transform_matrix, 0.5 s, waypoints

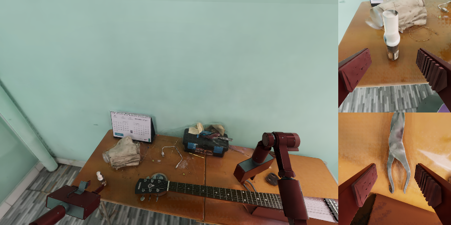R 479 -384 42, 2 -6 -100, 36 -93 6, 50. L 455 318 76, 77 -23 -60, -29 -96 0, 60. Base. Camera 102 1 781, 77 -3 -64, -3 -100 0
right matrix: 0.934 0.358 0.018 0.479 0.358 -0.932 -0.057 -0.384 -0.004 0.060 -0.998 0.042; gripper: 0.050
left matrix: 0.572 -0.286 0.769 0.455 -0.167 -0.958 -0.232 0.318 0.803 0.004 -0.596 0.076; gripper: 0.060
base: 0.000 0.000 0.000

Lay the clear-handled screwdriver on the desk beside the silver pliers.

right matrix: 0.879 0.473 0.054 0.503 0.475 -0.880 -0.026 -0.381 0.035 0.048 -0.998 0.052
left matrix: 0.571 -0.286 0.769 0.455 -0.166 -0.958 -0.233 0.318 0.804 0.005 -0.595 0.076
